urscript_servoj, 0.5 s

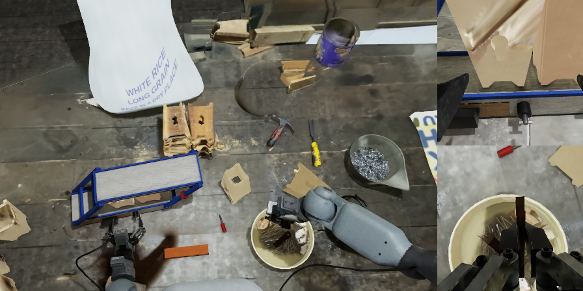R joints -17 23 -49 105 22 -32 -39, 372 -219 222, 11 32 -94, 98 -21 4, 7. L joints 82 -50 2 -89 -37 -22 -29, 422 310 160, 94 8 -34, 9 -100 1, 96. Camera 68 -4 1494, 43 -3 -90, -5 -100 1
servoj([-0.2899, 0.3938, -0.8498, 1.8323, 0.3919, -0.5666, -0.6812]) # right
rq_move(238) # right
servoj([1.4370, -0.8686, 0.0391, -1.5610, -0.6508, -0.3789, -0.5119]) # left
rq_move(13) # left

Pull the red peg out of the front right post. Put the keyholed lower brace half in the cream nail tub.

servoj([-0.2928, 0.4904, -0.9665, 1.7073, 0.2195, -0.5815, -0.7279]) # right
rq_move(248) # right
servoj([1.4268, -0.8959, 0.0211, -1.5048, -0.6565, -0.4027, -0.5251]) # left
rq_move(11) # left
